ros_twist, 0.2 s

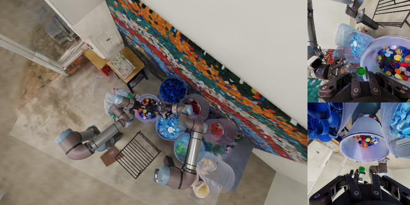R 534 76 355, -32 81 -49, -87 -46 -19, 56. L 508 123 339, 16 -77 -61, -11 60 -79, 28. Camera 476 56 1569, 8 4 -100, 43 -90 0

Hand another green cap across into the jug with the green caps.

right_twist: {linear: {x: -0.001, y: 0.002, z: 0.003}, angular: {x: 0.00, y: 0.00, z: 0.03}}
right_gripper: {position: 0.055}
left_twist: {linear: {x: 0.002, y: -0.001, z: 0.009}, angular: {x: -0.02, y: 0.00, z: -0.01}}
left_gripper: {position: 0.000}
